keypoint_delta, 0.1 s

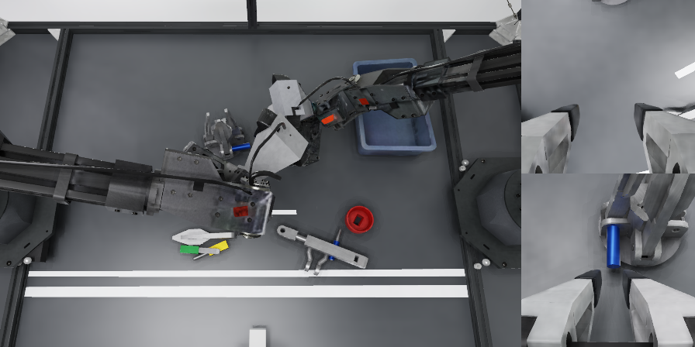R -7 654 267, -75 65 -9, -21 -10 97, 15. L -87 558 155, -36 86 37, 67 51 -54, 40. Camera 704, -1 96 29, 100 1 0

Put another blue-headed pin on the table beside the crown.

R500500500499500504501500496 L506505485487500482506507493
